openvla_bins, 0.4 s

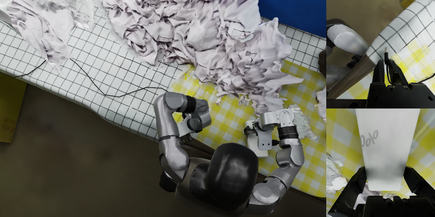R 374 98 1137, 1 34 94, -100 5 -1, 72. L 58 88 1141, -44 27 86, -42 -90 7, 9. Camera 1154, 0 -22 -98

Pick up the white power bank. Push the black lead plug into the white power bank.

116 117 115 137 92 220 92 136 120 120 132 95 38 0
